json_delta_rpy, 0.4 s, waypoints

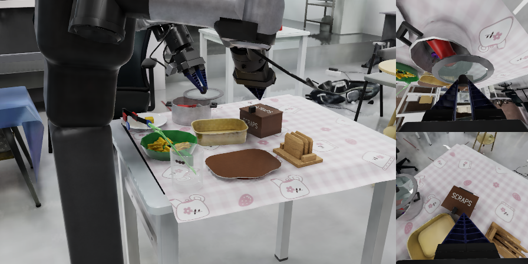R 479 12 132, 48 43 -76, 67 -74 1, 0. L 393 250 106, 27 -44 -86, 87 50 1, 26. Camera -142 -1011 495, 35 86 -37, 93 -38 -1

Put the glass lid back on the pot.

{"right": {"position": {"x": 0.0, "y": -0.1, "z": -0.1}}, "left": {"position": {"x": -47.3, "y": -5.3, "z": 4.8}, "rotation": {"roll": 0.4, "pitch": 0.8, "yaw": -5.3}, "grip": 0.00}}
